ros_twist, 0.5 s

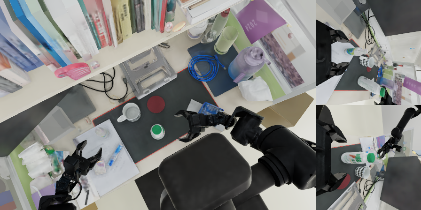R 216 -68 135, 29 81 -50, 94 -34 -1, 95. L 318 287 122, 51 -69 -52, -80 -59 0, 68. Camera 168 48 1154, 17 -9 -98, -48 -88 0

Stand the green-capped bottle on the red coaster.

right_twist: {linear: {x: 0.023, y: 0.070, z: -0.016}, angular: {x: 0.00, y: -0.01, z: 0.00}}
right_gripper: {position: 0.095}
left_twist: {linear: {x: 0.000, y: 0.000, z: 0.000}, angular: {x: 0.00, y: 0.00, z: 0.00}}
left_gripper: {position: 0.070}
